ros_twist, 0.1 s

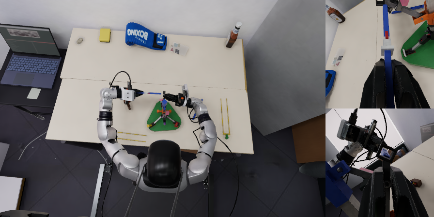R 368 10 195, 12 97 22, 83 3 -55, 7. L 373 136 208, 29 -84 -46, -86 -1 -52, 7. Camera -13 14 1079, 33 1 -94, 6 -100 1

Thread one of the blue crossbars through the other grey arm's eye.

right_twist: {linear: {x: 0.000, y: 0.000, z: 0.000}, angular: {x: 0.00, y: 0.00, z: 0.00}}
right_gripper: {position: 0.000}
left_twist: {linear: {x: 0.000, y: 0.000, z: 0.000}, angular: {x: 0.00, y: 0.00, z: 0.00}}
left_gripper: {position: 0.000}
